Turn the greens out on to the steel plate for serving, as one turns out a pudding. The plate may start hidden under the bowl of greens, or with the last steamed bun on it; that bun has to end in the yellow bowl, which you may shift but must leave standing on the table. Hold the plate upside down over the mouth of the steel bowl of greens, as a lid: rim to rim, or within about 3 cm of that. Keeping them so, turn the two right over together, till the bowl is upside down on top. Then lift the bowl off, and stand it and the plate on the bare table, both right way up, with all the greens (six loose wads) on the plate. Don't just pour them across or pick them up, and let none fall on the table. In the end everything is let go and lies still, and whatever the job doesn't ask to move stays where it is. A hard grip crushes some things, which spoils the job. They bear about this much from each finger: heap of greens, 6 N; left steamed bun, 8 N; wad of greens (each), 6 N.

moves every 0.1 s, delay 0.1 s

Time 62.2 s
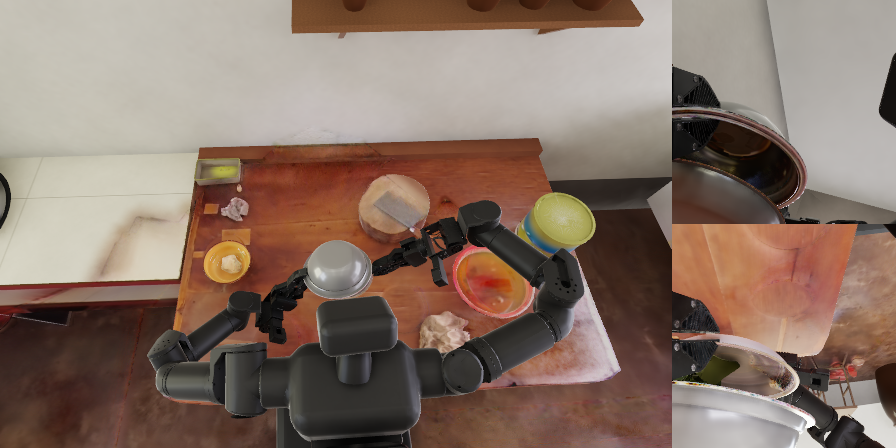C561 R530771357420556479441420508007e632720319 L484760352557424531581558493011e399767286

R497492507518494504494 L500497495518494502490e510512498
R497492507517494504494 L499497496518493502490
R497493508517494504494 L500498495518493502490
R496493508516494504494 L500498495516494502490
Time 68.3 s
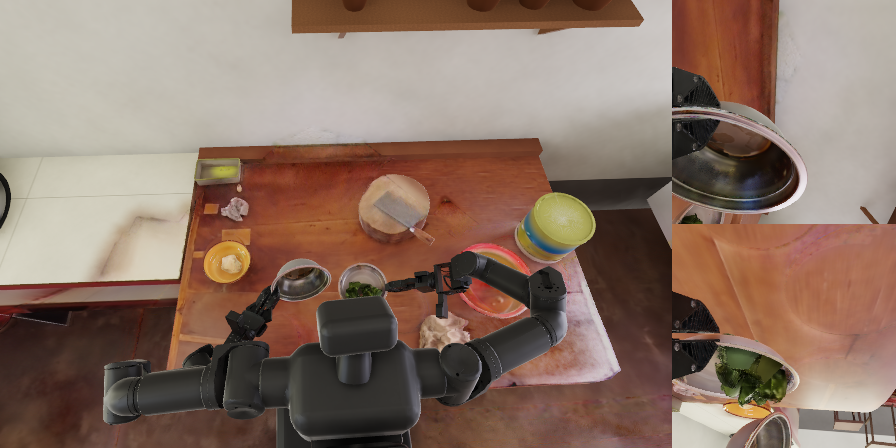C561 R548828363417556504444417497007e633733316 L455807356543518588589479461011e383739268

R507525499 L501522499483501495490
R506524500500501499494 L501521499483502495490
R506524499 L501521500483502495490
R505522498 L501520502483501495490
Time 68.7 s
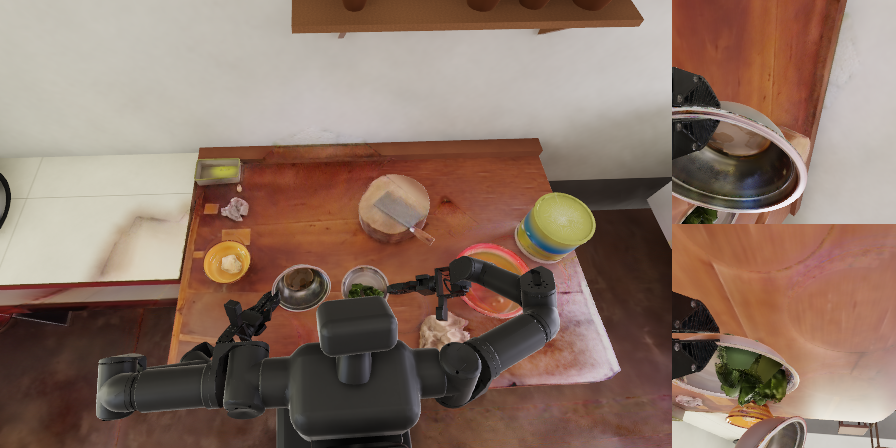C561 R551837364418557506443418498007e630737318 L455819355546538580587462468011e382734270

R505520498499501500494 L502519501484501495490
R504519498 L502518502484501495490
R504518498 L501520502483501495490
R502517498 L501518503484501496490
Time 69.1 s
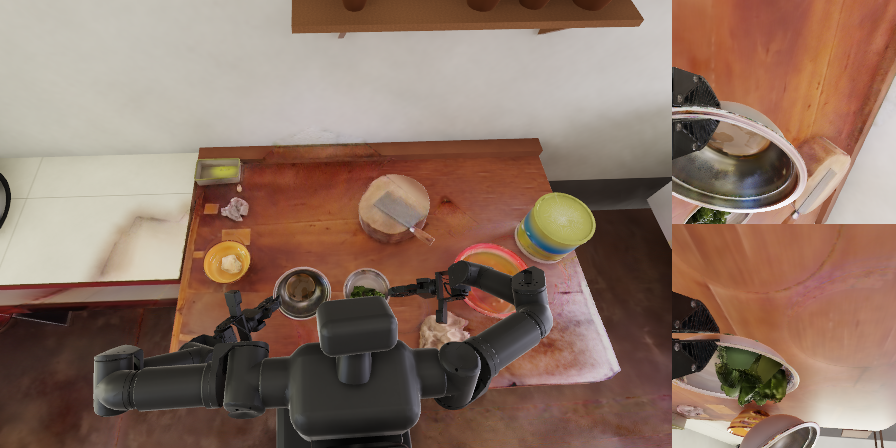C561 R553844365418557506443418499007e628741320 L455829353551555566583448479011e382731272

R502516499 L500519504484501496490
R502515498 L501518504484501495490
R502514498 L500518505485500495490
R502513498 L501516505485500495490
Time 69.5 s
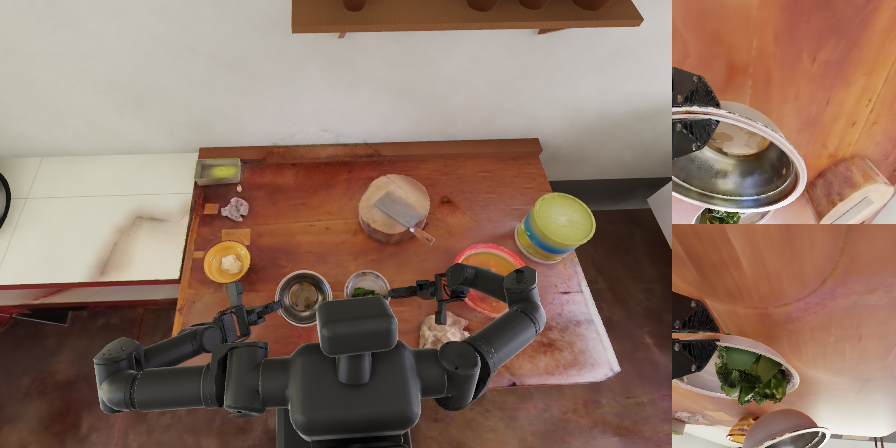C561 R554850365418557506443418499007e625744322 L456839352556567549579439493011e382735274

R501512498 L501515504484500495490
R501511498500501500494 L500512505484500496490
R500510497 L500511506483500496490
R500509497e494503506 L501509506484499495490e513532512
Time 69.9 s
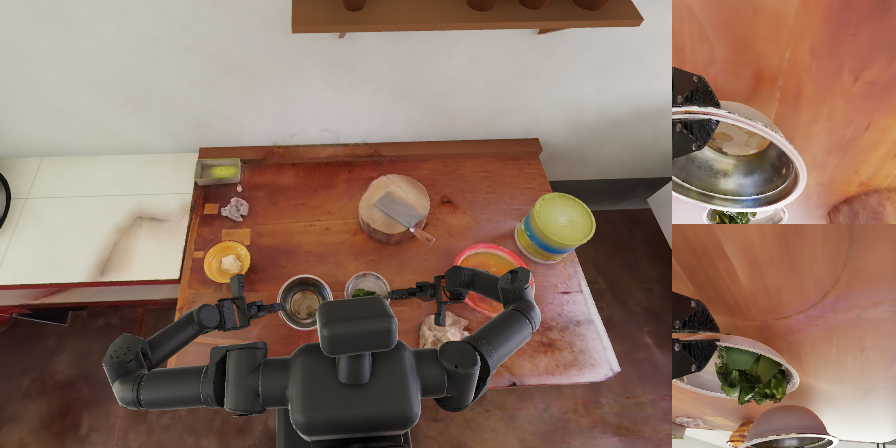C561 R554854365418557507443418500007e623747323 L457846350560574529575435510011e385744277

R500509498e493503507 L500508507485499495490e514530515
R501506499 L500504506492499497490
R501504500 L499504507
R500505499 L501506503
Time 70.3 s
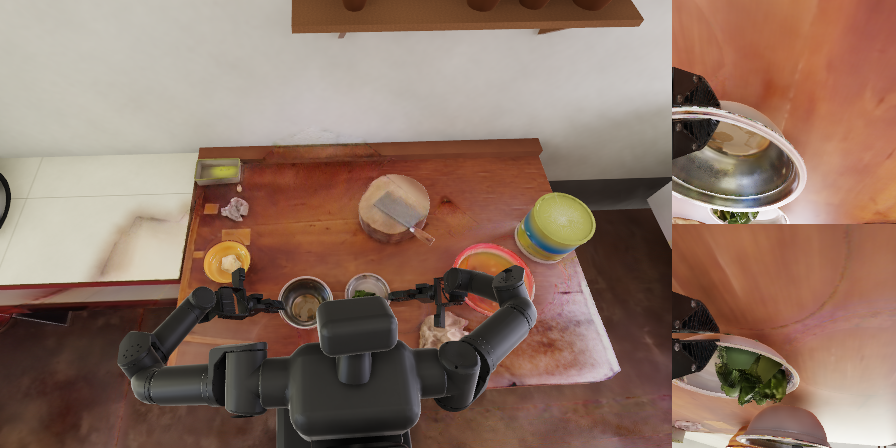C561 R555857365418557507443418500007e621748324 L457849351564575517572434521011e389753282

R499505498 L501505501
R499505498 L502504502
R500505499 L501506502
R500505499 L502506501
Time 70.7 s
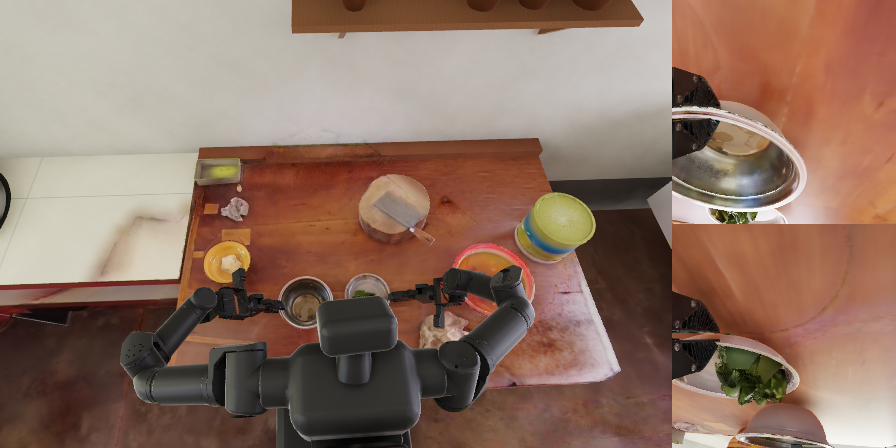C561 R555858365418557507443418500007e620749325 L457851351564575517572434521011e390754283

R500505498 L501504501
R500505498 L502504501
R500503498 L501503501
R499501498 L500502500
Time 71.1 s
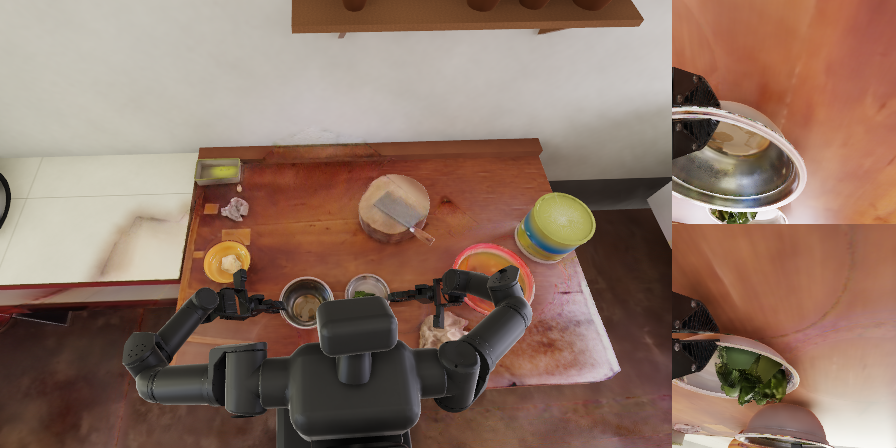C561 R555860365418557507443418500007e619750325 L458853351564575517572434521011e390756283

R499501498
hold
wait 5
R500500500500500499514 L499501500500500500514
R500500500500500500510 L499501500500500500505
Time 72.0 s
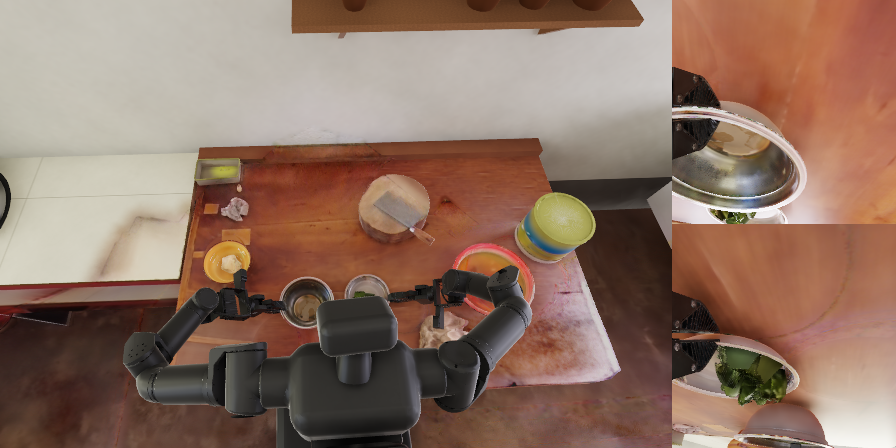C561 R554860364418557507443418500007e619750325 L458853351564575517572434521011e390756283

R501499501500500500507
L502498501
L502498501
L501499501
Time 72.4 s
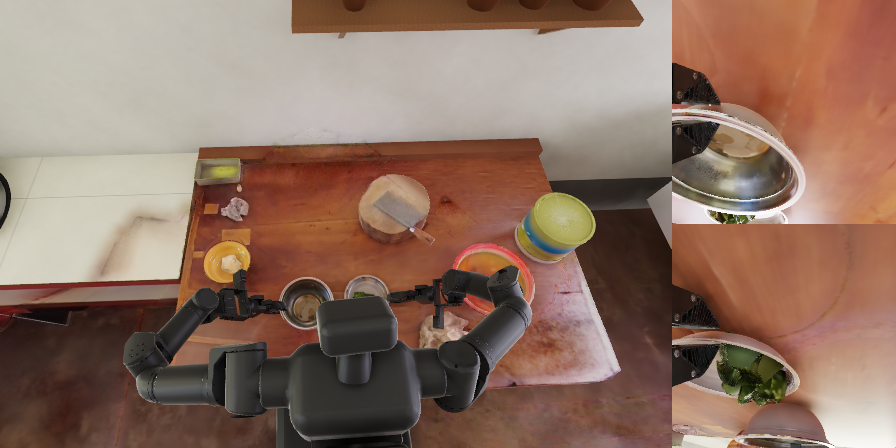C561 R554860365418557507443418500015e619750325 L457854351564575517572434521016e390756283

hold
R502499500500500500507 L499497500500500500520
R504497499500500500507 L497496499500500500520
R512492498500500500509 L490489498500500500519
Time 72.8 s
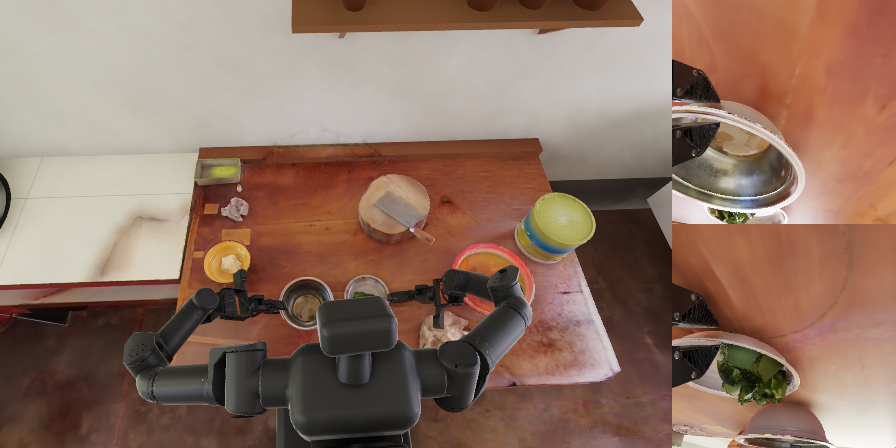C561 R555860365418557507443418500018e620749325 L457853352564575517572434521024e390755283

R519487498500500500506 L486483495500500500510
R524478499500500500513 L481473495500500501516
R525470499500500500511 L480466494500500501513
R521459502501500500523 L482457495500500501525
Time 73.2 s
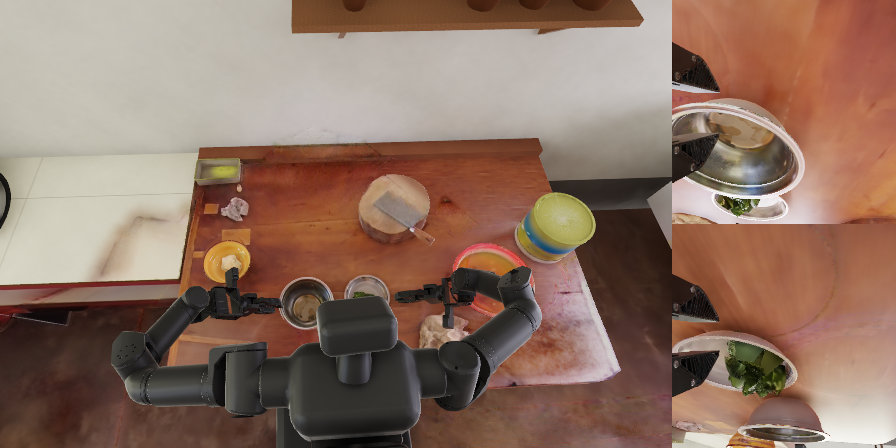C561 R562853363418557506443418500030e625744322 L451844350564575517572434521042e386747281

R516452502501500500518 L487451495500500500519
R508469503501501501512 L493471497500501500513
R502489504 L497493498500501501506
L501501498
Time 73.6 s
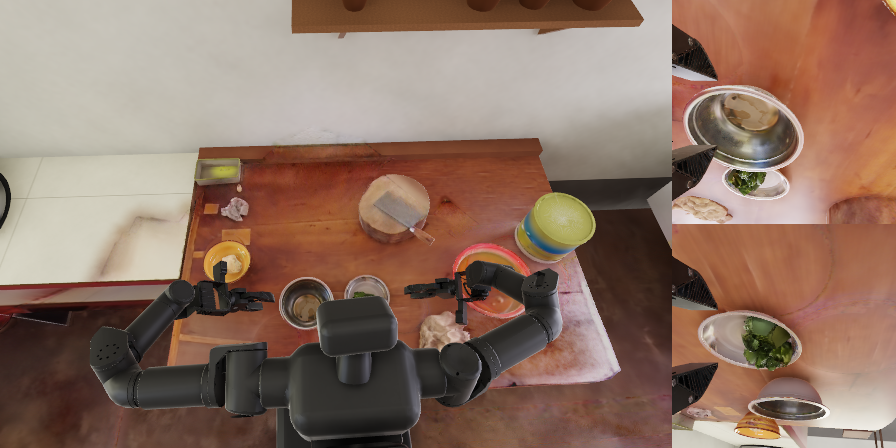C561 R568840363418557507443418500050e632735316 L447829349564575517572434521062e382734279

hold
hold
hold
hold
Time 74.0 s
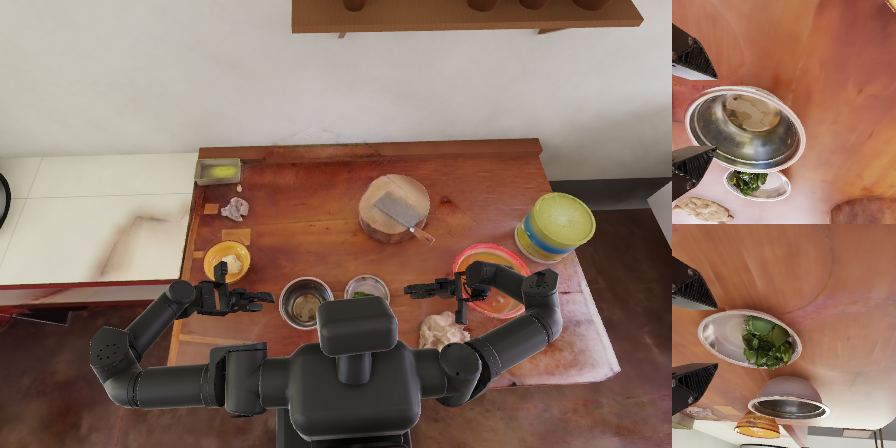C561 R568840363418557507443418500050e632735316 L447830349564575517572434521063e382734279

hold
hold
hold
hold
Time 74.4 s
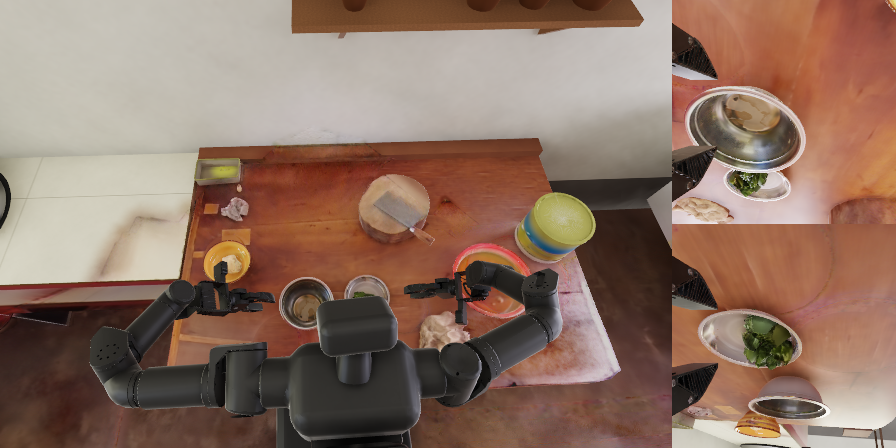C561 R568840363418557507443418500050e632735316 L447830349564575517572434521063e382734279

hold
hold
hold
hold
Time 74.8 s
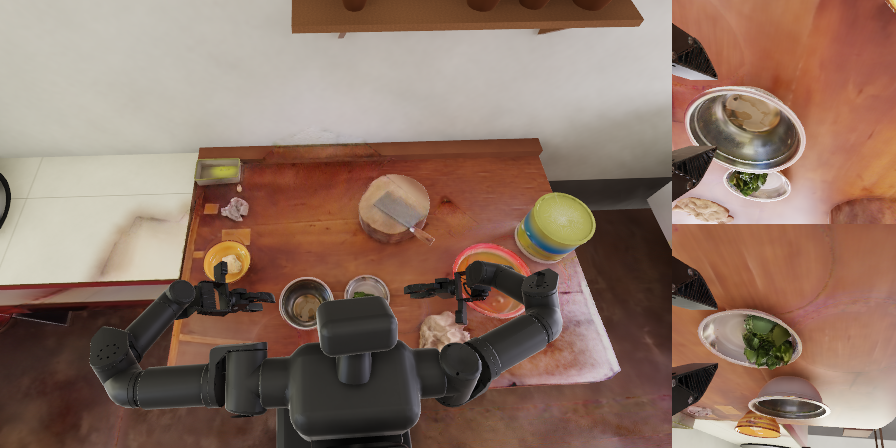C561 R568840363418557507443418500050e632735316 L447830349564575517572434521063e382734279

hold
hold
hold
hold
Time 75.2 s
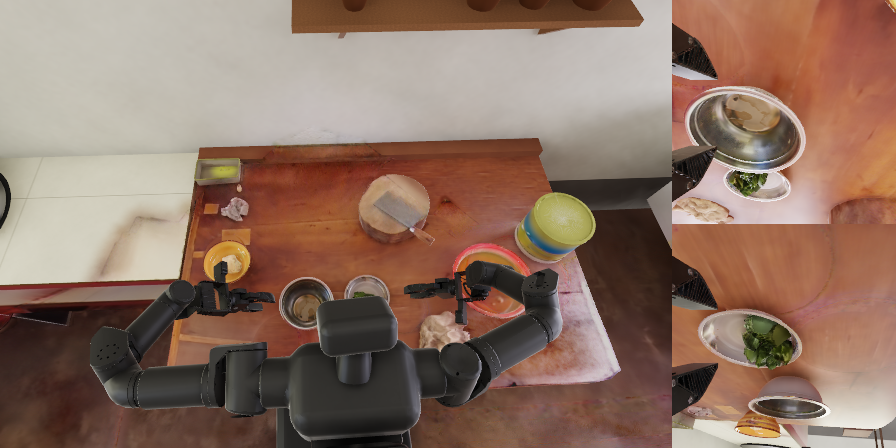C561 R568840363418557507443418500050e632735316 L447830349564575517572434521063e382734279

done
